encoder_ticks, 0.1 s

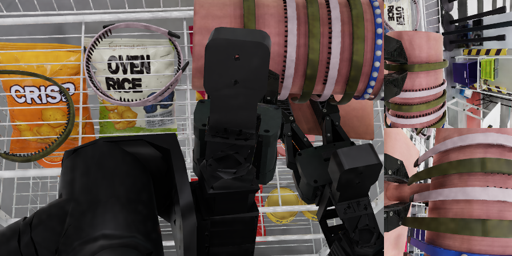R joints -6 -17 32 -72 -22 -12 -13, 589 -131 32, 97 19 -18, 19 -98 0, 26. L joints -40 21 -61 -109 83 29 72, 533 -48 190, 80 -16 -57, -15 -99 7, 12. Camera 230 19 772, 37 -1 -93, -2 -100 0
1984,1851,2409,1231,1800,1913,1901,26,1595,2284,1352,811,2987,2374,2873,12

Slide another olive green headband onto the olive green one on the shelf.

1984,1851,2409,1231,1800,1913,1901,0,1606,2346,1370,770,3003,2378,2852,0
